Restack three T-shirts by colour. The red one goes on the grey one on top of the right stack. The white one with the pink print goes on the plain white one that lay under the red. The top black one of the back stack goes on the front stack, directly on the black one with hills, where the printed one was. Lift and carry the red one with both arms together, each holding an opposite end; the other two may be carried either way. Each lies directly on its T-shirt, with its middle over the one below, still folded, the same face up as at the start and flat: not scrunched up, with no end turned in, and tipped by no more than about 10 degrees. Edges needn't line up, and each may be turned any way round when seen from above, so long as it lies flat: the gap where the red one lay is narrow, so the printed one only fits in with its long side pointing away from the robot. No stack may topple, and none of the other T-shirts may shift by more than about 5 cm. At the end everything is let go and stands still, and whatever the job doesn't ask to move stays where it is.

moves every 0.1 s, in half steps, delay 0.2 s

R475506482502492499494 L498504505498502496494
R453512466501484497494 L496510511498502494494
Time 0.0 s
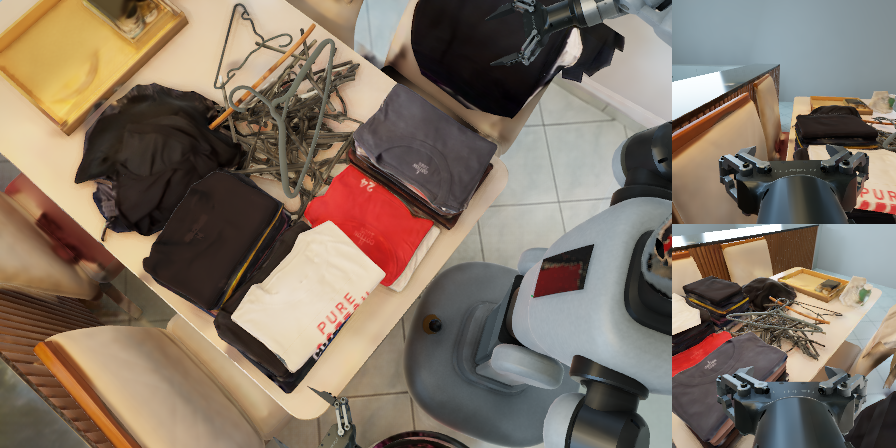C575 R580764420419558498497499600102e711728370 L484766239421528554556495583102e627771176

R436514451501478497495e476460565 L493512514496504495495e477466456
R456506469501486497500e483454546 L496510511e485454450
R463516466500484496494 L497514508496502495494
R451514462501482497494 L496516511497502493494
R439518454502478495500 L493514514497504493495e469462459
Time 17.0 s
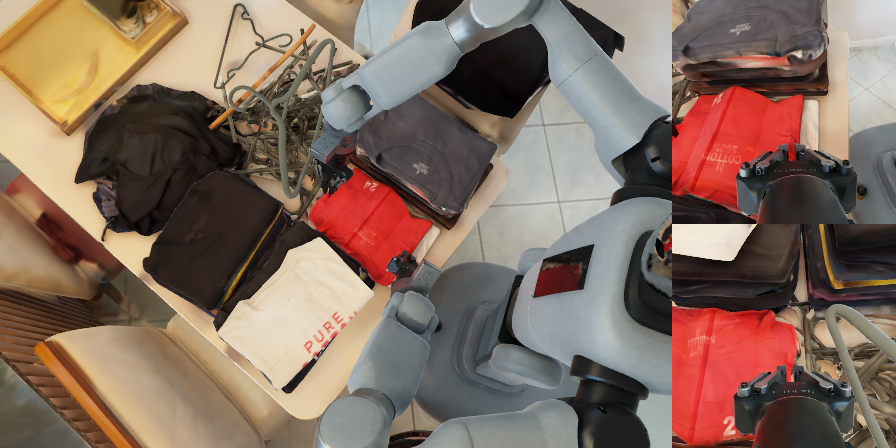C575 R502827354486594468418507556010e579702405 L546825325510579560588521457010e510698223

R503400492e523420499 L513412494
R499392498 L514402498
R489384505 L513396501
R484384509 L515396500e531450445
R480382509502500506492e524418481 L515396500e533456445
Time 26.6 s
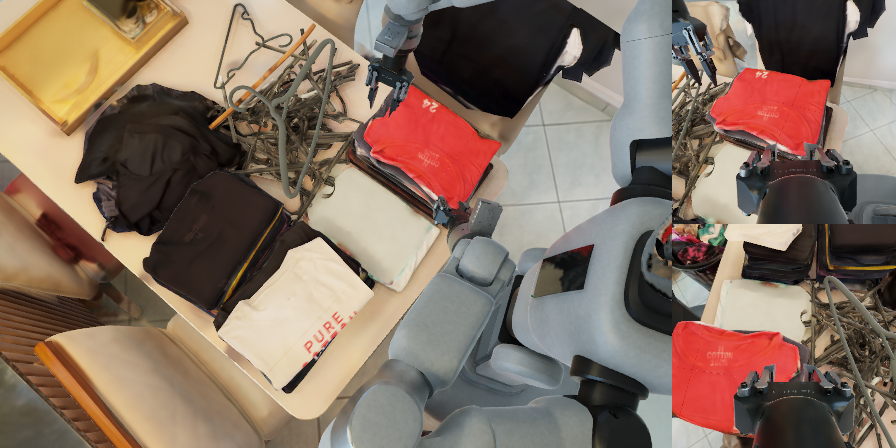C575 R528784390487594469411503546041e615670411 L563784341503577564597514479041e514682228

R499502483500494500500 L470500465497490497500
R497502482500494500506 L468500466497490497506
R495500478501492502506 L457500455498486496506e518482446
R495498474503490501500 L446498449498482496505e524480435
R497500482502494499500 L470500465497490497500
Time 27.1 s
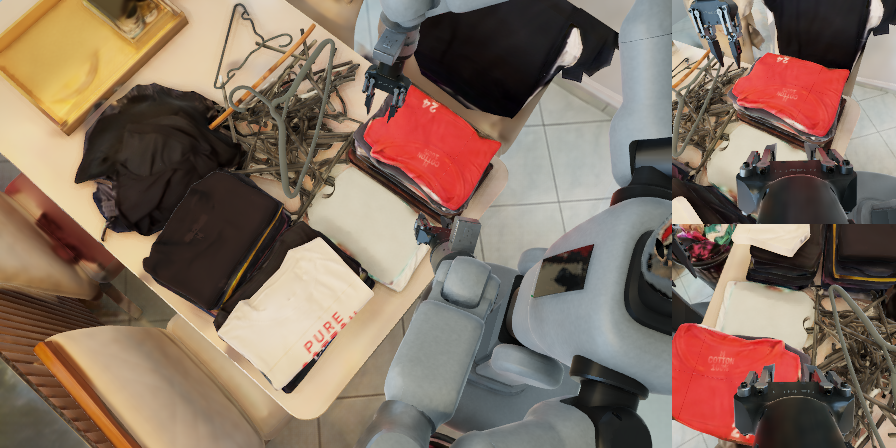C575 R527783385488594468409502541046e613670411 L551783331497578563599511491045e517679215

R495500483500494500500 L470500465496490495500
R496502480500492500500 L458498457498486494500
R495500474503490501500 L444498450498482496500
R497500482503492501500 L468500466497490497500e522482469
R497500482500494500506 L468500466497490497506e523478473
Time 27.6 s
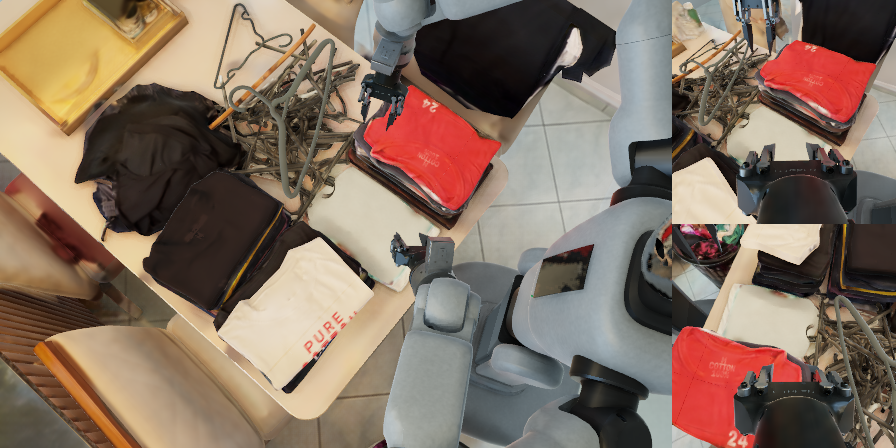C575 R525783379490594468406501535047e610669409 L539782321491579561600508504047e522677201

R496500480500492500506 L454500459498486496506
R493500475503490501500 L442500451498482494505
R497502482503494501500 L464500467498488496500
R496502480500494500500 L462500468499488498500e523484477
R495502478500492500500 L453502457497486497500e529482472
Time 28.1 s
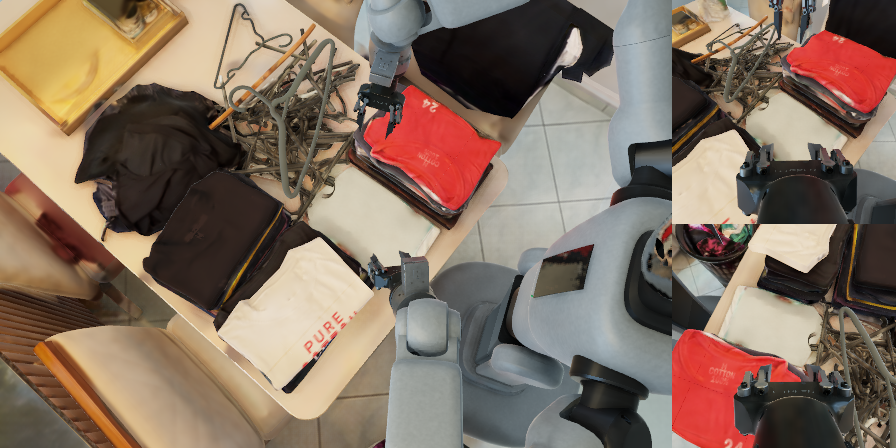C575 R524782375490594468404500529052e608668408 L529781312487580558599505515053e529676189

R493502473503490501500 L441502449496482495500
R497502482503492501500 L462502468498488496500
R494502466503482501500 L465502469498488496500
R489504448503470503500 L456502458498484494500e524484481
R489502455503476503500e468502487 L457502466498486496500e522476491
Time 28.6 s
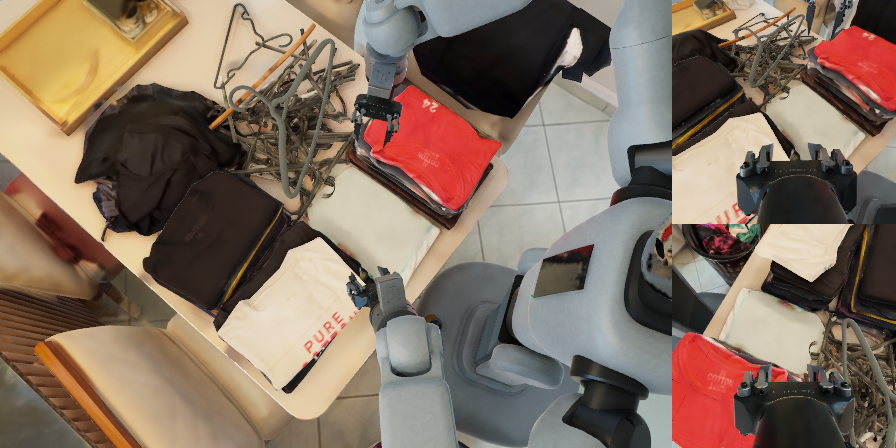C575 R523782369492595469402499520052e604667406 L519782303483582555597503526053e534675182

R490504456503476503500e469506489 L456502464497486499500
R488506446503470503500 L453506457498484496500
R488506453503474501500 L461504465498488496500
R487506455503476503500 L458504464498486496500e515478500
R484508448504470505500 L451504456498484494500e518472501
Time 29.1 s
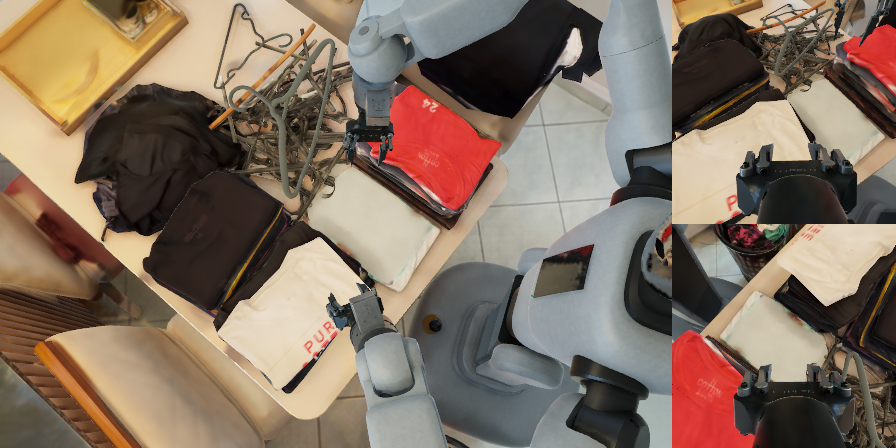C575 R520782356497595470400496496052e595666401 L508783294478583551592500538053e539674178

R488506453503474503500 L457506462497486497500
R488506453503476503500 L458506464497486497500
R484508448504470505500 L453508457498484496500e513486499
R487506454503476503500 L458504464498486496500e510476509
R487506455503476503500 L457504462497486497500
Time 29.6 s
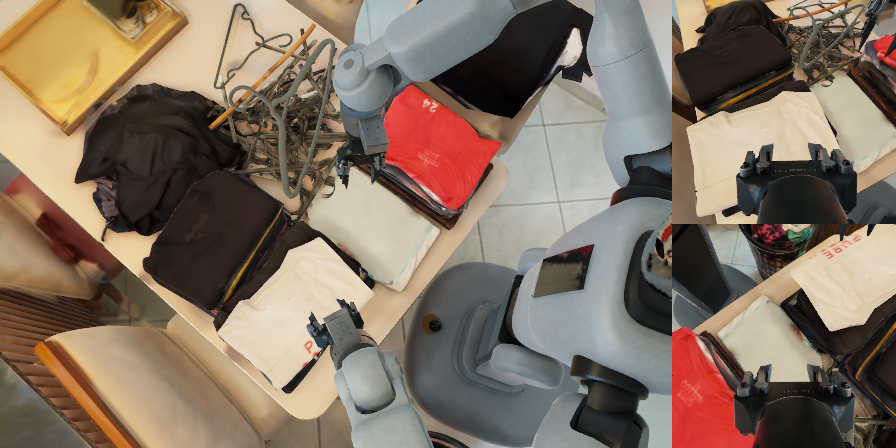C575 R516783344500596473404492472052e587666395 L497784284475584547587498550053e542671177

R484508448503470503500e460512472 L451506456498484496500
R488506453503474503500e465512478 L460506463498486496500
R487506454503476503500 L460506463498486496500e504476515
R483506446503470503500 L452506455498484496500e503468523
R488506451502476504500 L455504461497486497500
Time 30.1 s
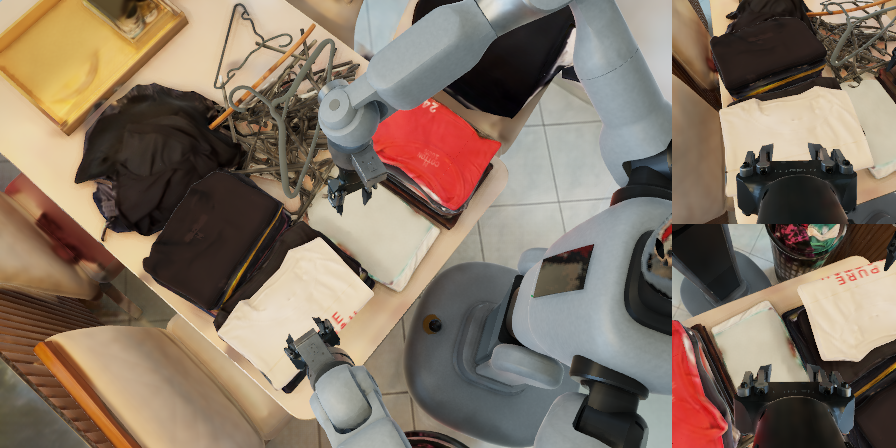C575 R513784334503597476413491452052e578667388 L488785276472586543580496560053e544669177

R487506454503476503500 L457504462497486497500
R486508452503472503500e465526480 L457506460497486497500
R488506451503474503500e468532487 L460508463498486496500e497484519
R489508459501488502500 L470510470498492496500e494480522
R491508463500494500500 L473510472
